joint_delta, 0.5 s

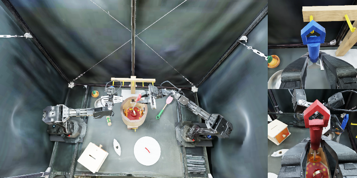R joints -38 -16 15 66 46 -72, 139 -43 398, -11 95 -30, 99 12 1, 17. L joints 12 -1 19 -115 -72 79, 258 144 253, 87 1 -49, 1 -100 1, 17. Camera -204 -17 1252, 44 0 -90, 3 -100 1

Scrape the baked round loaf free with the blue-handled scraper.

R495516606618460337483 L495501504500498498483
